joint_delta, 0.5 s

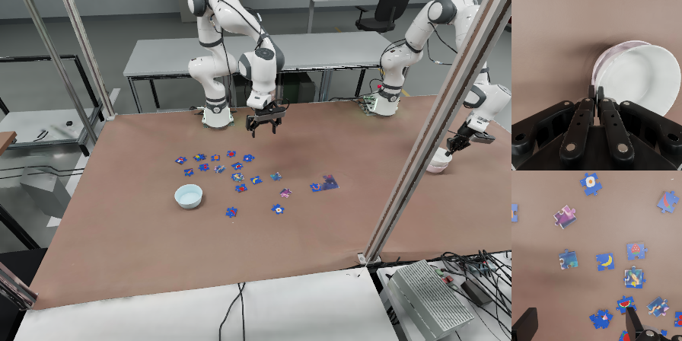R joints 12 -1 9 -124 1 123 9, 493 -328 257, 0 0 -100, 20 -98 0, 88. L joints 19 18 -7 -129 -19 142 25, 519 599 79, 0 -25 -97, 4 -97 25, 4. Camera 1492 -486 987, -73 9 -68, 12 99 0

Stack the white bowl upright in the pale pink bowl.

L503527497516495509517527
